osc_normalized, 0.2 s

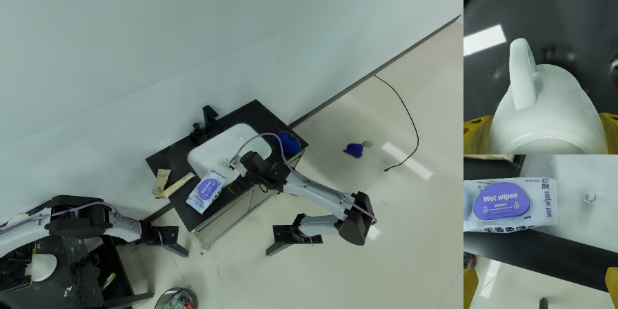R 200 -60 179, 37 47 -80, 79 -61 1, 94. L -122 654 177, -7 23 -97, 94 34 1, 76. Camera -166 -16 943, 53 -1 -85, -1 -100 1

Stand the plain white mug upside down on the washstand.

[0.000, 0.000, 0.000, 0.000, 0.000, 0.000, -1.00, 0.003, 0.002, -0.027, 0.004, 0.001, 0.000, -0.20]
